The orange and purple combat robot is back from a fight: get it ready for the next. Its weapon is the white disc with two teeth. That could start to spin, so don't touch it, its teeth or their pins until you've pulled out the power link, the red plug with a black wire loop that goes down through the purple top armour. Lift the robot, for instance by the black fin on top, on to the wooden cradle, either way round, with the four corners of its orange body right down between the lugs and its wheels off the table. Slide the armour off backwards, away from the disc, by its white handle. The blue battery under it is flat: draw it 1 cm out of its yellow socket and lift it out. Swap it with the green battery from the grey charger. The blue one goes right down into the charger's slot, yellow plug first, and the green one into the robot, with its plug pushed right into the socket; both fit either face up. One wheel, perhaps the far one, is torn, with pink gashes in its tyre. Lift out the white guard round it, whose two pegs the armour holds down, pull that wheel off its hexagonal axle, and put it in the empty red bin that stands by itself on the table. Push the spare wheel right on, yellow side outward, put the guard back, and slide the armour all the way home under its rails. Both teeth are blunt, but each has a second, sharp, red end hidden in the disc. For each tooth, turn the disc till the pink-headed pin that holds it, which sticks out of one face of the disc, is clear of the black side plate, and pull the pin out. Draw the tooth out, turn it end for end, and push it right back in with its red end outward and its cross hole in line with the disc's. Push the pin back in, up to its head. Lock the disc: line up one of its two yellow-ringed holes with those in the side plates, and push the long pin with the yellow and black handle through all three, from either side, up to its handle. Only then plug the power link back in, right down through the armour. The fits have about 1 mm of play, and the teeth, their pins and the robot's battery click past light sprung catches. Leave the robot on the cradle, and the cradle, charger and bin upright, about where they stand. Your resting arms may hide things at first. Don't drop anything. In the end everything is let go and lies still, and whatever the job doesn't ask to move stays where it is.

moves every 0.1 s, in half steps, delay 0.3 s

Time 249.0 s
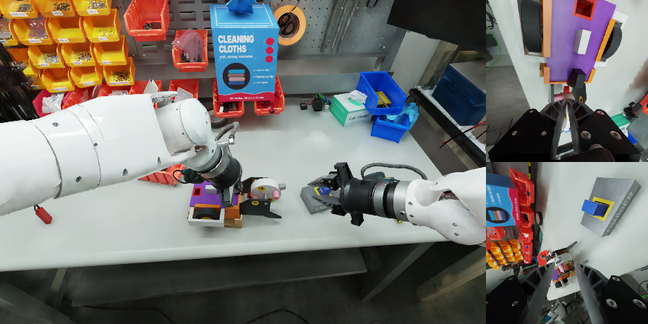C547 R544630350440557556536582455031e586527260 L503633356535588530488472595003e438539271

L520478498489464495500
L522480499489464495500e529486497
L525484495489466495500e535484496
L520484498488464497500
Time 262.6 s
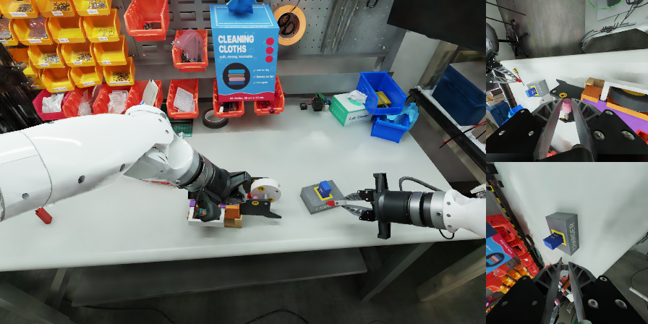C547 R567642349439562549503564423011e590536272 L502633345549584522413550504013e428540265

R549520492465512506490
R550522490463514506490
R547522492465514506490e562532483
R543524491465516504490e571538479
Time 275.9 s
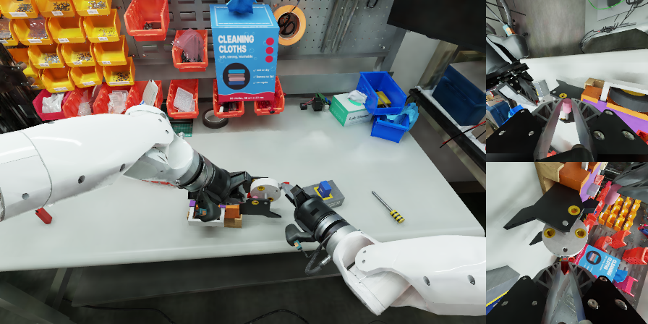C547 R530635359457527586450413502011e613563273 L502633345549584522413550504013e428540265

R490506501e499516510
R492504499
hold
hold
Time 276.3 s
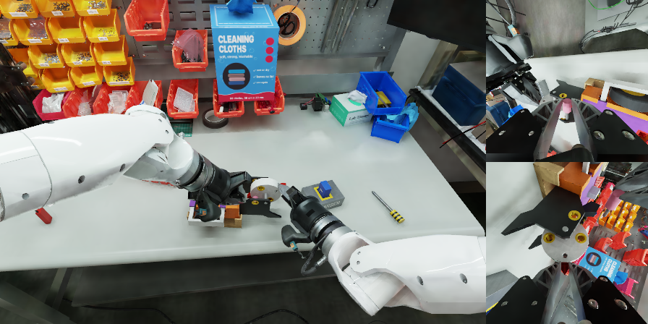C547 R527636359457527586450413502011e612564275 L502633345549584522413550504013e428540265

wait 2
R498500500500502500516
R500500500500502500516
R500500500500500500512
R502500500
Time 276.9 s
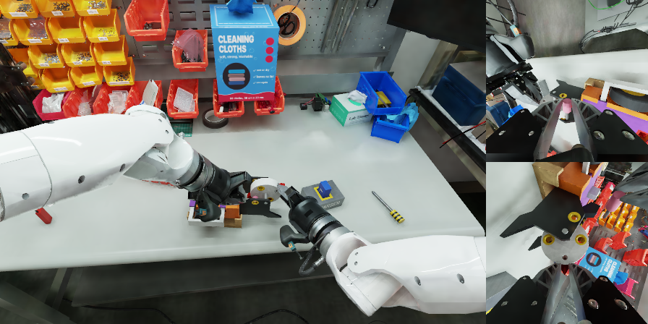C547 R527636359458526587450413502013e612565276 L502633345549584522413550504013e428540265

R502500500
hold
hold
R513492479500498498500
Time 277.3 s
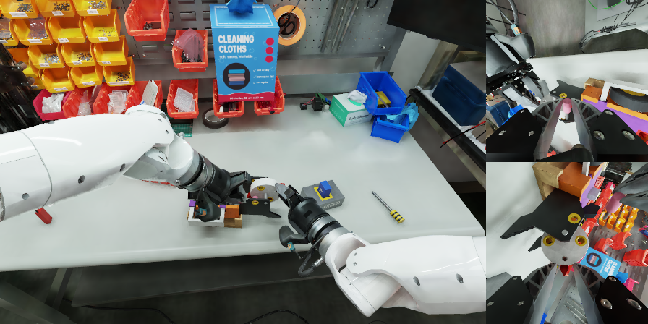C547 R527636359458527587450413502026e612565276 L502633345549584522413550504013e428540265

R523486459
R537490460493488491500
R544494469488478484500
R556492485491476479500 L521494493501500510490
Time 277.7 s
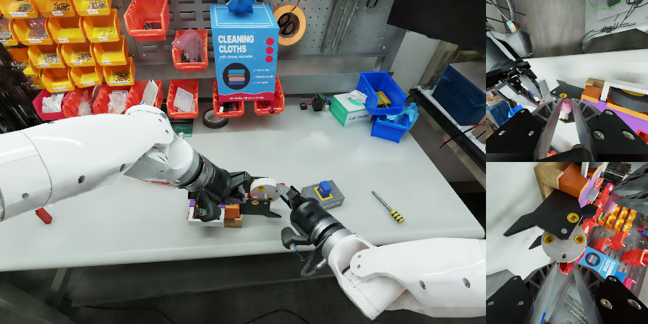C547 R529634356457526586450414501026e614561271 L502633345549584522413550504013e429540265

R554496490489476478500 L542488483501500522490
R553494496491478479500e480442447 L564492474502502531490
R549490498493478479500e477452461 L568504474502502532490
R534494500496486485500 L547506480501502522490
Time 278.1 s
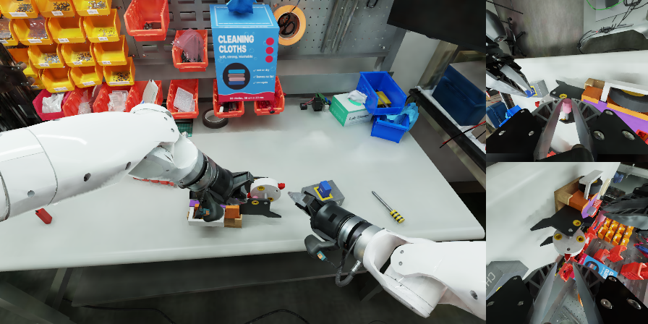C547 R536633350445540573440420498026e615550257 L506632344543588522410543504013e434537265

R532492502497488488500 L541512491502502520490
R527496493494484487500 L538520499503500523490
R530492502496486487500 L547522494501502522490
R518494502499494494500 L523512497501500512490
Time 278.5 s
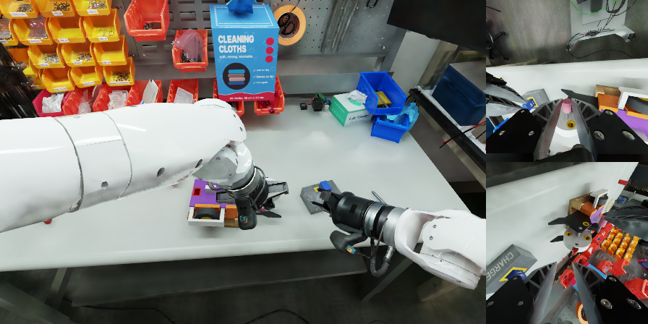C547 R542633348441550563432427494026e612542250 L515634340526594523403526504013e451531266

R512496501499496496500 L515508510501500506490
R508498499499494496500 L509512521501500508490
R512496503499496496500 L512514520499500508490
R508498501499496496500 L508512517499500506490
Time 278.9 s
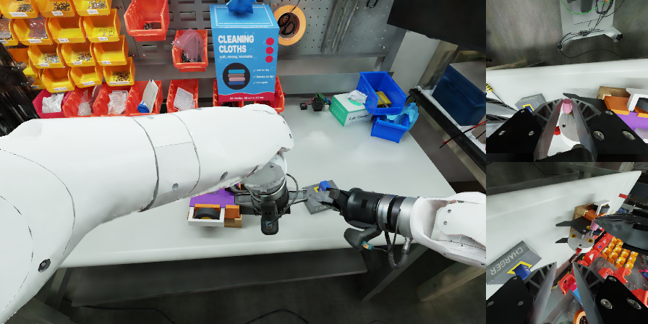C547 R546632347439555557429431491026e609539249 L521636340516596524401515505013e462532268

R506498501 L504510515
R504498500 L503506508
L501502510
L503502512
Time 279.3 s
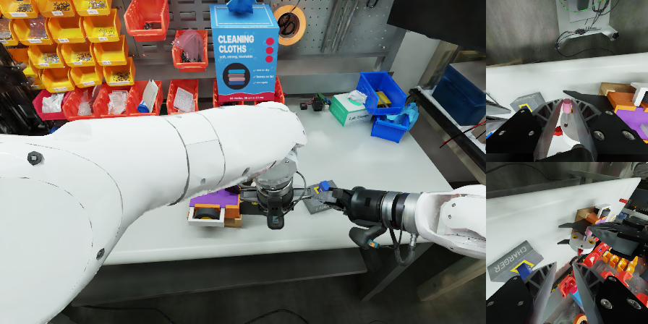C547 R548632348439557555427432489026e609538249 L523639343512596523401511505013e466534270

L502502514
L501502512
L499502508
L500502504
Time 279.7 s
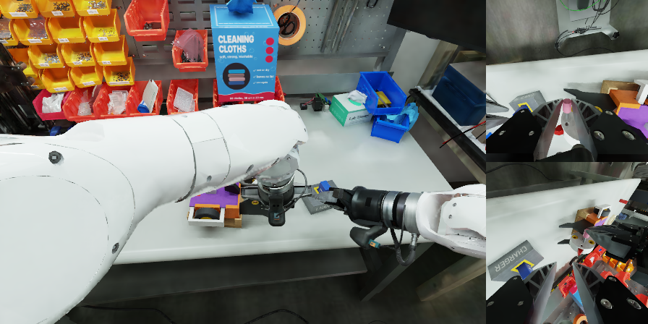C547 R548632348439557555427432489026e609538249 L524639345512597523401511505013e467535272

hold
hold
hold
hold
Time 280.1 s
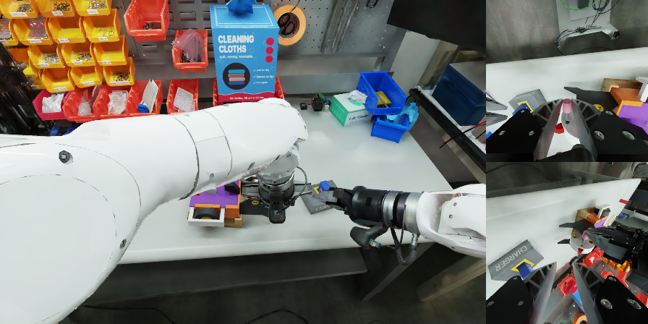C547 R548631348439557555427433489026e609538249 L524639346512596523401511505013e468536272

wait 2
L498500502
L498500502502500502490
L500500504
L499498506
L499498510
L500500514
L501500510
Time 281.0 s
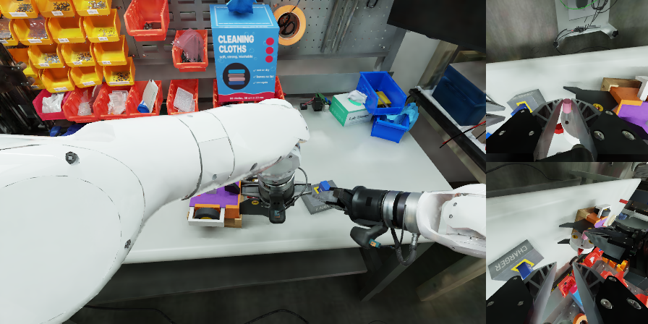C547 R548631348439557555427433489026e609538249 L524639347511596524401510505013e468536273

L501500512
L500500514
L499500512
L499500512e493512511
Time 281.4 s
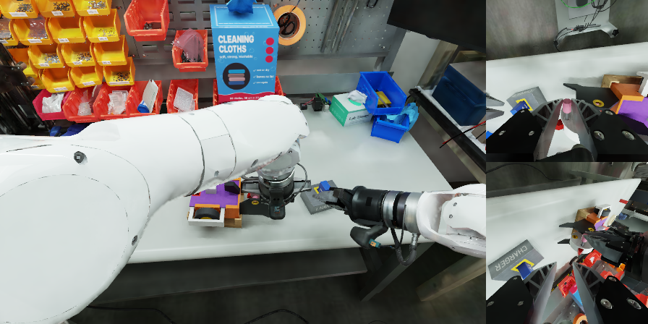C547 R548631348439557555427433489026e609538249 L524639349511596524401510505013e469537274

L500500514e492514513
L501498510
L501498512
L500498514
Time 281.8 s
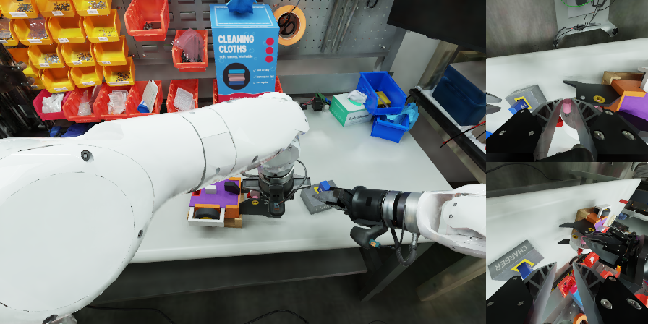C547 R548631348439557555427433489026e609538249 L524639351511596524401510505013e469539275

L501498512
L499500506
L500498504
L500498504
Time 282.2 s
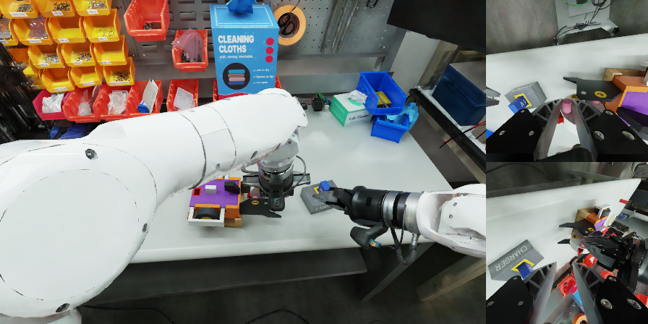C547 R548631348439557555427433489026e609538249 L524639353511597524401510505013e469541277

L500498504
L500498504
L500498504
L498498504
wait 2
L498498502500498500514
L498498502500498500509
L500500500500500500507
L503502494
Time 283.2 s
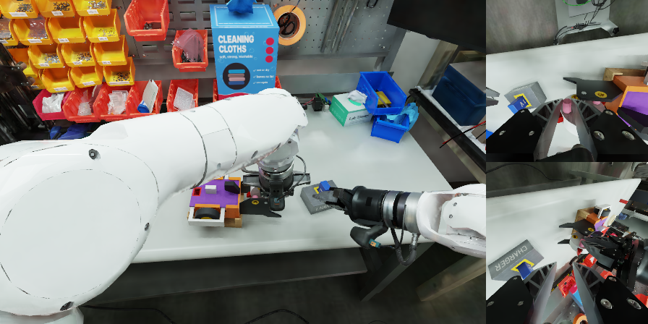C547 R548631348439557555427433489026e609538249 L524639354511596524401510505015e469541277

L503502494
L502502496
L496500498
L488496499500498500500
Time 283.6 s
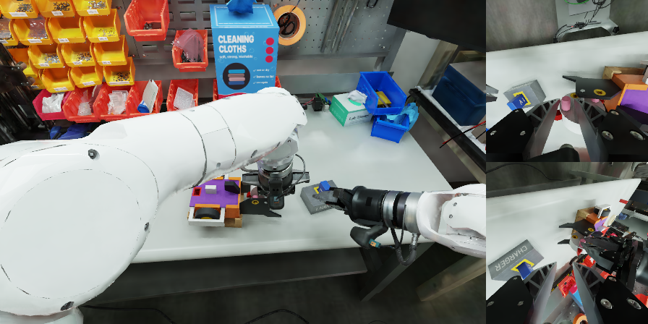C547 R548631348439557555427433489026e609538249 L524639354511596524401510504022e468541277

L482490500
L480486502
L480490502
L480494502
L478498501
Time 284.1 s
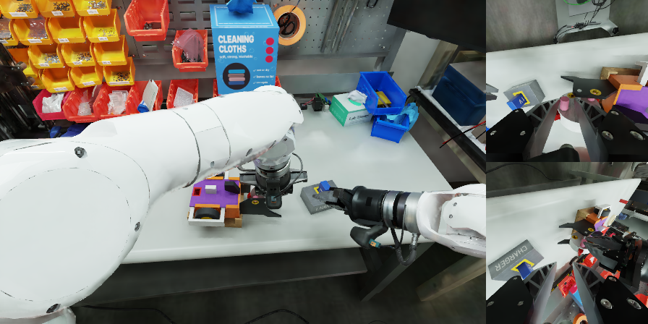C547 R548631348439557555427433489026e609538249 L522637354511596524401511504022e467540276

L482500502
L482502502
L478504501
L482502500
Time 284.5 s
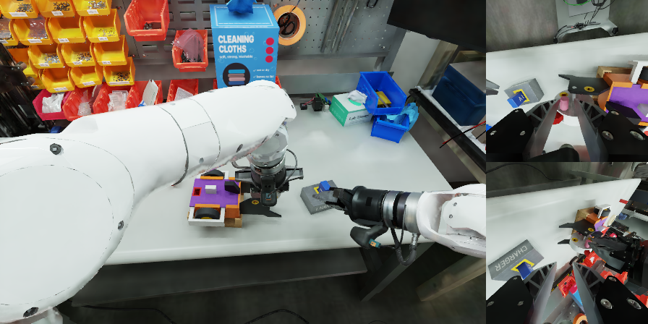C547 R548631348439557555427433489026e609538249 L519635354512596525401511504022e465539275

L490502499
Le491504505
Le491506505
hold
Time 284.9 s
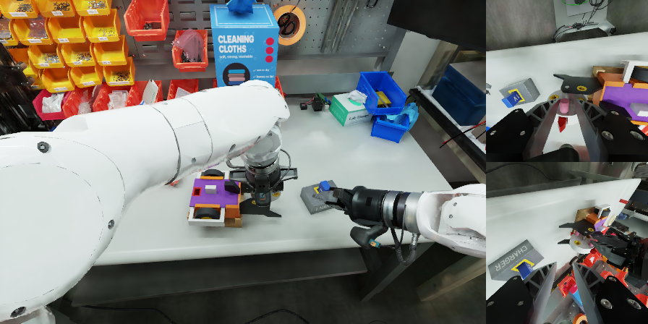C547 R548631348439557555427433489026e609538249 L517636354511596524401510504022e463538275

hold
hold
hold
R524508501499496490510 L503478494
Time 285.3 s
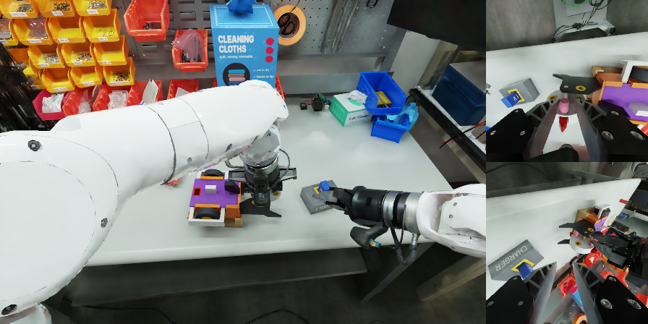C547 R548631348439557555427433489026e608538249 L516636354511596524401510503022e462538274

R548516504500494480510 L503454488
R567522508501494476506 L489442489502500500509
R570526505499494476500 L471448492504498500509
R564522506499496478500 L467460492504496500506
R558520503499494478500 L453476492506496501500
R560522503499494478500 L434486494506496503500
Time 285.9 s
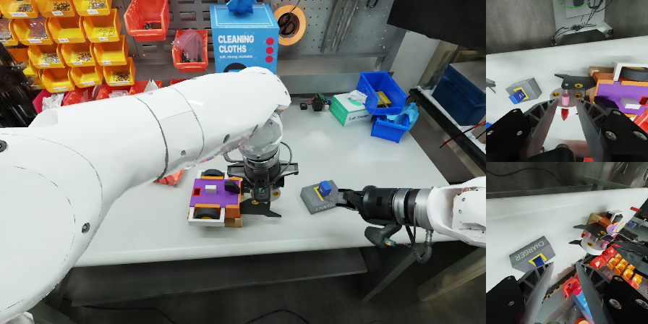C547 R560635348446566552418445485035e606536250 L514627352510596525400509503030e460535271

R564522506499494478500 L422490494506496503500
R538514503497496488500 L456492497e460496485
R538514503497496488500 L454496496504496500500e457498487
R550520502498492482500 L442498495506498501500
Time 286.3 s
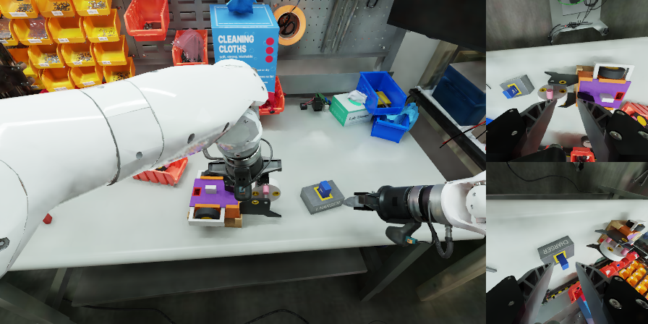C547 R572639349455574550411458481035e604535251 L502624350508595529400508501031e453531266

R564522504497492477500 L426498495506496503500
R538514503498496486500 L454498494
R538512503497496488500 L454500496504496500500
R552518502496492481500 L440500497508496501500
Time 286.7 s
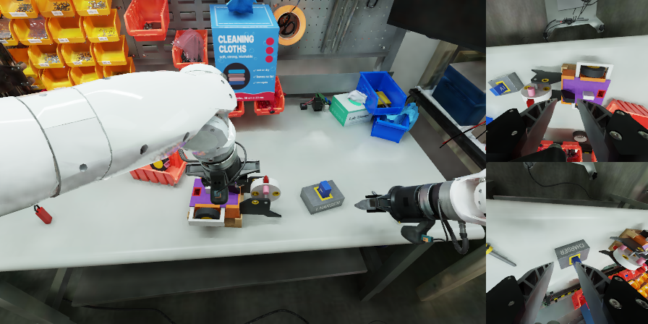C547 R581643349462580546408469478035e603534254 L491624350506594533400506499031e444530262

R564522504497492477500 L424500497508496503500
R538514503497494488500 L454500496
R536514502497494488500 L454500496504496500500
R550518504496492483500 L440502497506496501500
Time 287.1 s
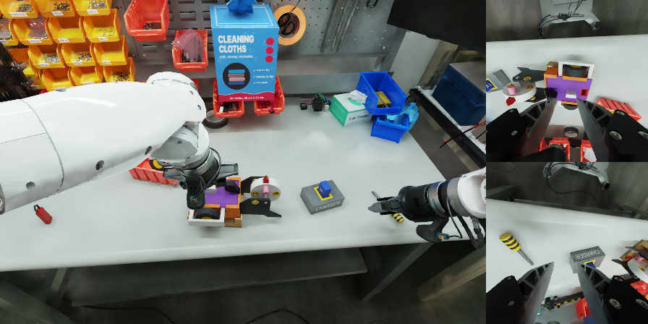C547 R591646350470585543406480474035e601535257 L479624349504593537400505497031e437530258

R560520505494490479500 L424504497506496501500
R538512503497494488500 L454502496
R530510502497496490500 L454502496504496500500
R534514502495494489500 L440502497508496503500
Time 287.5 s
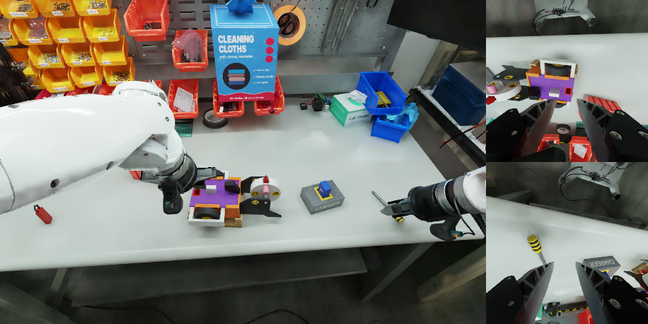C547 R600649351477589539406490469035e600535261 L468625349502592540400504496031e430531253

R542516503496494487500 L424504495508496501500
R524510503499496492500 L456502495
R514506502499498496500 L456504497504496500500
R514506500499498496500 L442504497506496503500
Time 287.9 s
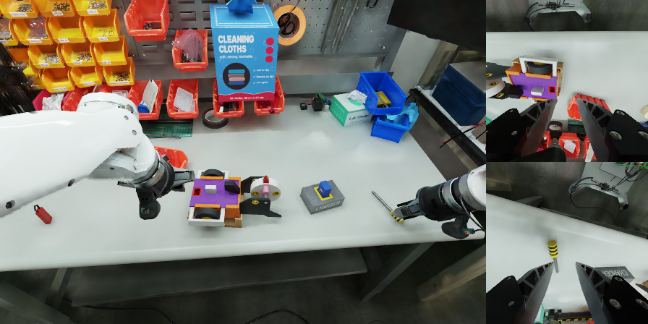C547 R607652351483592536406496465035e599537264 L456625348500590544400503494031e423533249

R516506500499496494500 L424506497506496501500
R510504501 L454504496
R504502500 L454504496504496500500
L442504497506496503500
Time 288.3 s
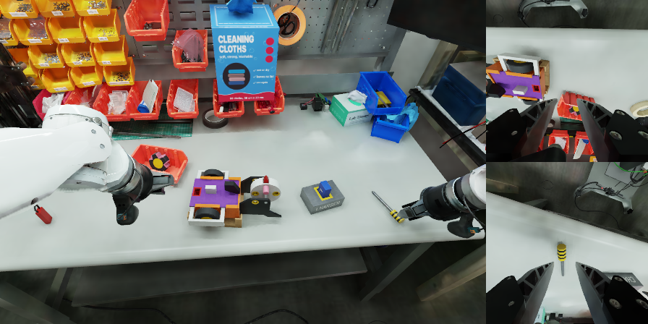C547 R610653351486593535407499463035e599537265 L445626347498588547400502492031e416536244

L426506497508494501500
L456504497
L456506497504498500500
L440504499506498501500
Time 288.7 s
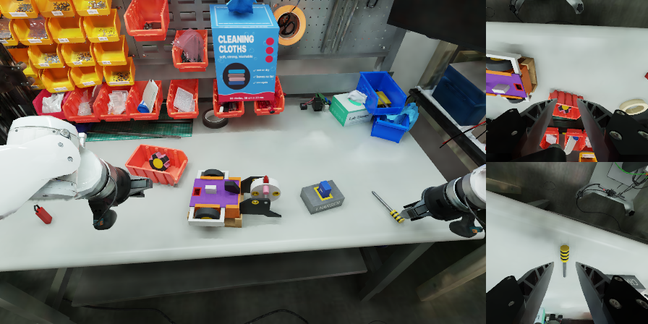C547 R611653351486593535407500463035e599537266 L434627347495586550401501489031e410540239

L426508495506494501500
L454502498504496500500
L454504498504498500500e477530477
L437504500508496501500
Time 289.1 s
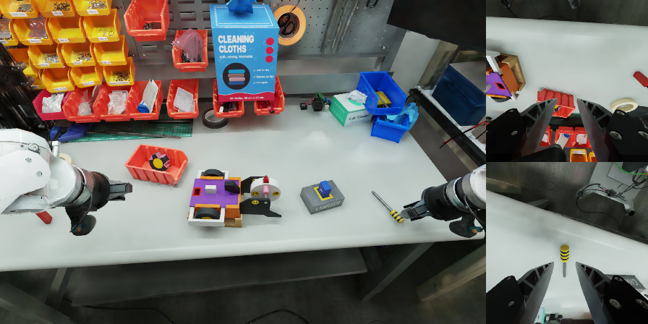C547 R611653351486593535407500463035e599537266 L423629346494585553401500488031e404545233

L424508499508494499500
L454502498504496499500
L452502498506496501500
L438504498508496501500
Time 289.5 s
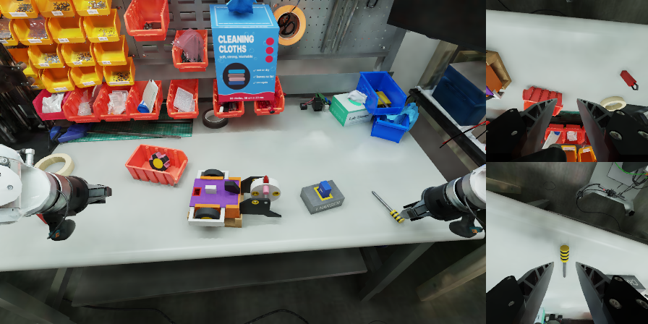C547 R611653351486593535407500463035e599537266 L411630346492582556401500486031e399552228

L426510497506494501500
L454504498
L454504498506498501500
L438508498508498501500
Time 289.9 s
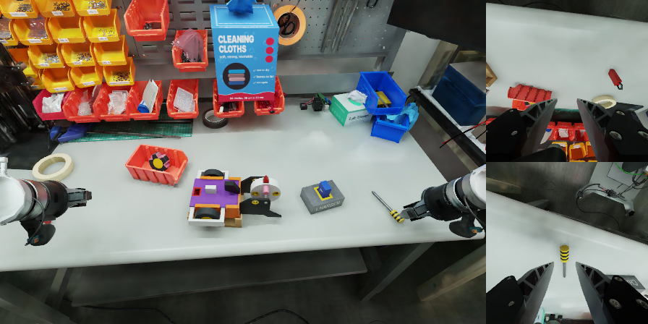C547 R611653351486593535407500463035e599537266 L400631345490580559401499484031e396558224

L424512497506494499500e493522479
L452506498504496499500e501498490
L448510498506496501500
L440516499506496503500
